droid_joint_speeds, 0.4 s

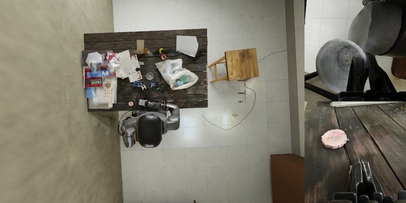R joints -29 -17 77 -8 27 17 -7, 150 142 8, 23 86 -45, 97 -25 1, 0. L joints 56 17 19 -11 46 -46 -39, 12 163 -64, 38 -44 -82, -93 -18 -33, 7. Camera 147 -4 849, 0 0 -100, -1 -100 0

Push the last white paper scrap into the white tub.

[-0.11, 0.22, 0.12, 0.21, -0.17, -0.05, 0.48, 1.00, 0.00, 0.00, 0.00, 0.00, 0.00, 0.00, 0.00, 1.00]
